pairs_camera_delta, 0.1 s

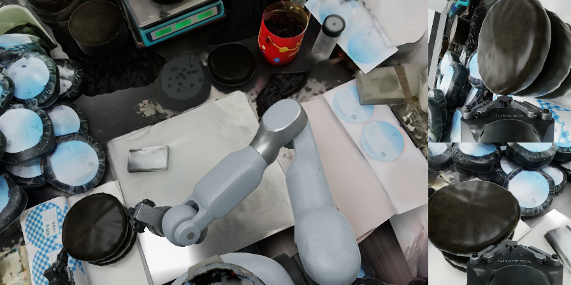R -260 205 1107, -63 1 78, 35 -89 30, 0. L -432 307 1070, -20 -56 81, 39 71 59, 0. Camera 1277, 0 -32 -95

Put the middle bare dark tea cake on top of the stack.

R: position x=+5 y=-3 z=+3 rotation rx=+0.3 ry=+0.2 rz=+0.0 | L: position x=-8 y=+5 z=-1 rotation rx=-0.4 ry=-0.8 rz=+0.4
